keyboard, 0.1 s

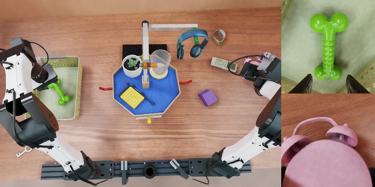R 518 857 399, 24 71 66, 94 0 -35, 93. L -388 791 305, 1 100 0, 83 -1 56, 39. Camera 895, -1 95 32, 100 1 0

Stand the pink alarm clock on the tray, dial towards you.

-
